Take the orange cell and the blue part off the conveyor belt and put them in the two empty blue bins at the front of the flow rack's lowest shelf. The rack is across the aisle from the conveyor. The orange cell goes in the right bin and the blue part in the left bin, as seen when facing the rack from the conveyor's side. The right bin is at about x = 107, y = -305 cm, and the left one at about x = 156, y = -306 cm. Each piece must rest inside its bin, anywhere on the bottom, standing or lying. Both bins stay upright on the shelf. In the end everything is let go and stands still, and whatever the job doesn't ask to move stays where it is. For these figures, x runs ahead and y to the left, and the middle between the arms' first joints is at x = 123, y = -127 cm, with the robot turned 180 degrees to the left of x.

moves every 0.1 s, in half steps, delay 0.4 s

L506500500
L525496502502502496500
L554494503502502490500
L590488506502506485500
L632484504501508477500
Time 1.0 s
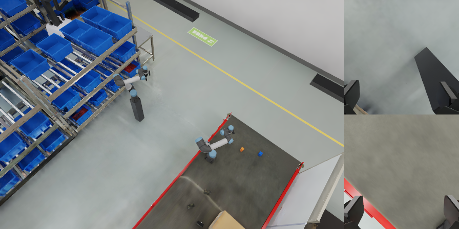C561 R717999578500600499512499401085 L398999858498600499511499401085

L671478501503510470500
L710474496502512463500
L743468485503514458500
L774464472500518452500
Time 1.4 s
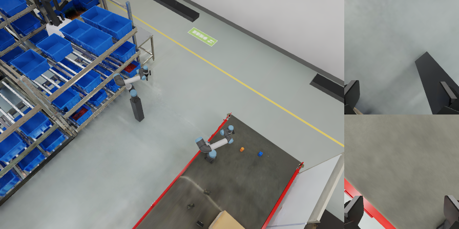C561 R717999578500600499512499401085 L405999858502600500509500400085

L717472471499514463500
L734470456498516459500
L752470438497518454500
L702476447497516463500
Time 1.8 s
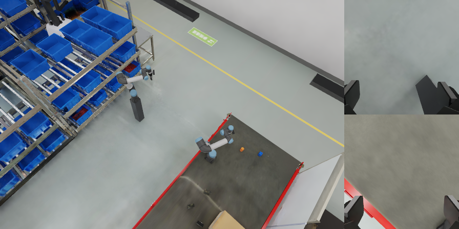C561 R717999578500600499512499401085 L434999858520598500503500400085

L730474425494518457500
L750472402493522453500
L701478416494518463500
L725476389493522456500
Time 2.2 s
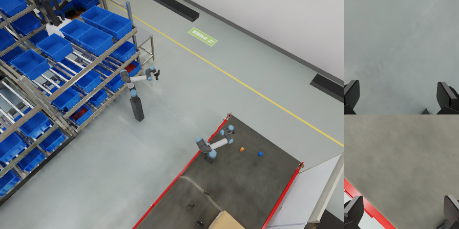C561 R717999578500600499512499401085 L459999853535594498497499400085

L737476363489524451500
L690482386491520460500
L704482357487524455500
L708484330487528452500
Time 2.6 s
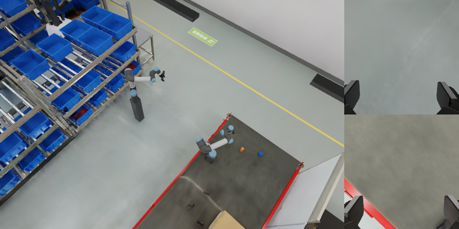C561 R717999578500600499512499401085 L489999842552585492488498401085

L663488359488524462500
L669490332487526458500
L663496310484530455500
L664500281482534449500
